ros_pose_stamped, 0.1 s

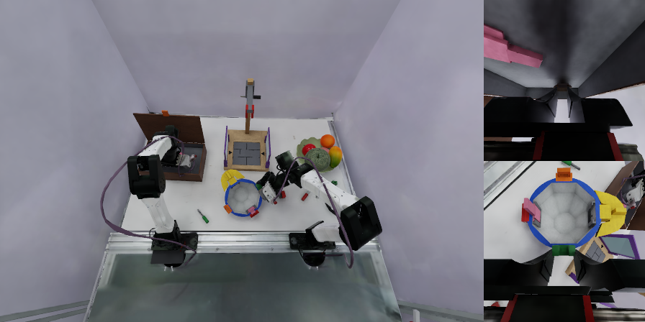R 218 -80 124, -11 74 -67, 67 55 50, 44. L 369 423 71, 0 35 -94, -100 1 0, 19. Camera -132 25 973, 50 -2 -87, -1 -100 2
right_pose: {position: {x: 0.2177, y: -0.0801, z: 0.1238}, orientation: {x: -0.311, y: -0.858, z: -0.360, w: 0.193}}
right_gripper: {position: 0.0440}
left_pose: {position: {x: 0.3694, y: 0.4233, z: 0.0714}, orientation: {x: -0.691, y: 0.701, z: 0.124, w: 0.125}}
left_gripper: {position: 0.0195}

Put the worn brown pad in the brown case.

right_pose: {position: {x: 0.2262, y: -0.0782, z: 0.1291}, orientation: {x: -0.336, y: -0.862, z: -0.307, w: 0.221}}
right_gripper: {position: 0.0000}
left_pose: {position: {x: 0.3685, y: 0.4223, z: 0.0703}, orientation: {x: -0.691, y: 0.702, z: 0.124, w: 0.118}}
left_gripper: {position: 0.0337}
